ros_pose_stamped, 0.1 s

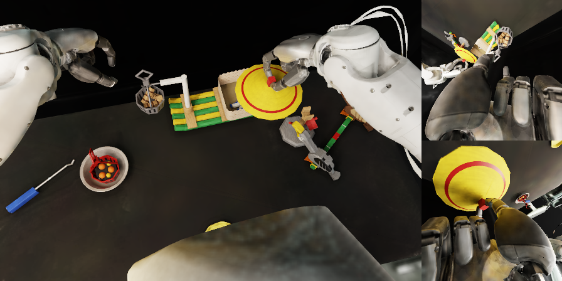R 579 -197 190, 1 26 -97, -100 3 -1, 15, tips -51 -79 197, -48 -101 197, -28 -75 100, -8 -78 94, 10 -86 82. L 613 168 273, 3 -30 -95, 100 3 2, 35, tips -49 74 196, -47 118 196, -26 77 97, -6 80 93, 13 86 84. Camera 180 34 788, 41 -8 -91, -20 -98 0
right_pose: {position: {x: 0.5787, y: -0.1970, z: 0.1897}, orientation: {x: -0.692, y: 0.710, z: 0.087, w: 0.096}}
right_gripper: {position: 0.0148}
right_thumb: {thumb_x: -0.0508, thumb_y: -0.0787, thumb_z: 0.1970}
right_index: {index_x: -0.0477, index_y: -0.1009, index_z: 0.1969}
right_middle: {middle_x: -0.0283, middle_y: -0.0747, middle_z: 0.0996}
right_ring: {ring_x: -0.0084, ring_y: -0.0780, ring_z: 0.0937}
right_little: {little_x: 0.0099, little_y: -0.0859, little_z: 0.0818}
left_pose: {position: {x: 0.6131, y: 0.1679, z: 0.2731}, orientation: {x: 0.690, y: 0.707, z: -0.101, w: 0.117}}
left_gripper: {position: 0.0354}
left_thumb: {thumb_x: -0.0486, thumb_y: 0.0737, thumb_z: 0.1962}
left_index: {index_x: -0.0469, index_y: 0.1180, index_z: 0.1964}
left_middle: {middle_x: -0.0259, middle_y: 0.0772, middle_z: 0.0973}
left_ring: {ring_x: -0.0056, ring_y: 0.0795, ring_z: 0.0931}
left_little: {little_x: 0.0132, little_y: 0.0863, little_z: 0.0839}

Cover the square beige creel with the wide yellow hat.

right_pose: {position: {x: 0.6025, y: -0.1782, z: 0.1659}, orientation: {x: -0.678, y: 0.722, z: 0.096, w: 0.099}}
right_gripper: {position: 0.0000}
right_index: {index_x: -0.0477, index_y: -0.1008, index_z: 0.1969}
right_ring: {ring_x: -0.0084, ring_y: -0.0781, ring_z: 0.0936}
left_pose: {position: {x: 0.6134, y: 0.1680, z: 0.2733}, orientation: {x: 0.690, y: 0.707, z: -0.101, w: 0.116}}
left_gripper: {position: 0.0379}
left_thumb: {thumb_x: -0.0486, thumb_y: 0.0739, thumb_z: 0.1962}
left_index: {index_x: -0.0468, index_y: 0.1177, index_z: 0.1963}
left_little: {little_x: 0.0132, little_y: 0.0863, little_z: 0.0838}
